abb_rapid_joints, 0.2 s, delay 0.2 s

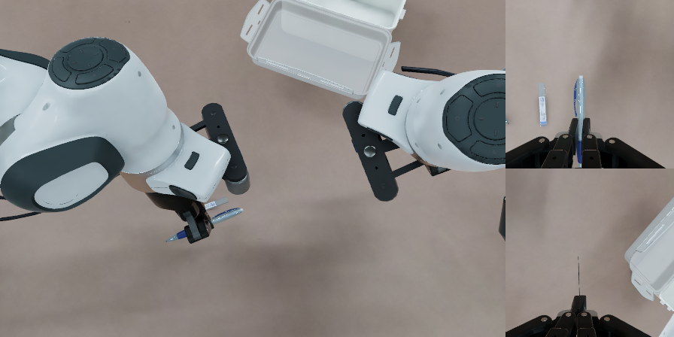R joints 43 -9 3 -151 -48 147 -24, 367 -241 164, 48 -13 -87, 84 37 40, 1. L joints -5 19 -52 -139 6 158 10, 250 62 89, -9 -23 -97, -93 -32 16, 8. Camera 0 -3 799, 43 -1 -90, 0 -100 1
T_ROB_R: MoveAbsJ [43.4,-9.1,2.9,-150.9,-48.5,146.8,-24.0], vmax, fine, tool0;
T_ROB_R: g_MoveTo 0.8;
T_ROB_L: MoveAbsJ [-5.2,18.5,-51.9,-139.3,6.1,158.4,10.0], vmax, fine, tool0;
T_ROB_L: g_MoveTo 8.2;

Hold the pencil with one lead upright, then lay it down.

T_ROB_R: MoveAbsJ [49.0,-7.6,14.5,-144.2,-58.0,126.8,-15.0], vmax, fine, tool0;
T_ROB_R: g_MoveTo 0.3;
T_ROB_L: MoveAbsJ [16.1,37.0,-67.5,-139.8,0.5,166.1,33.0], vmax, fine, tool0;
T_ROB_L: g_MoveTo 5.5;
